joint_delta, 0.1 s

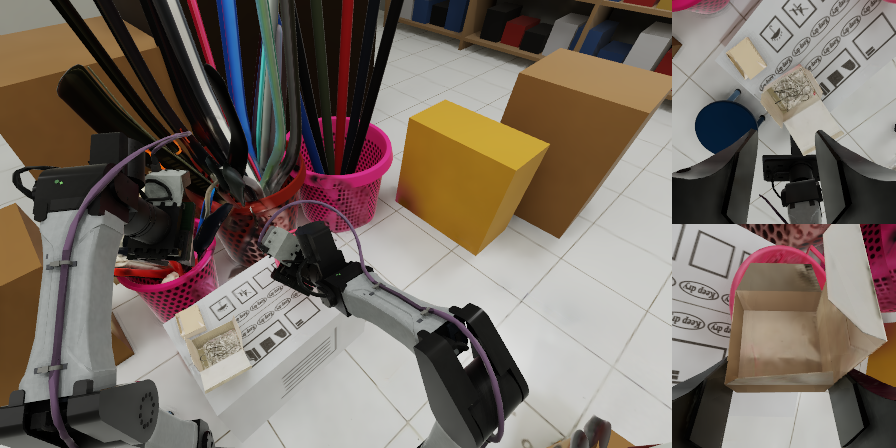R joints 38 94 64 -3 1 -36, 388 50 157, 68 50 -54, 74 -46 50, 72. L joints 11 85 111 -88 6 10, 274 263 310, 47 -1 -88, -1 -100 1, 46. Camera -96 -39 796, 69 3 -72, 3 -100 0

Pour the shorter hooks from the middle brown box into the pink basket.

R491425378695322636495 L500500500500500500501
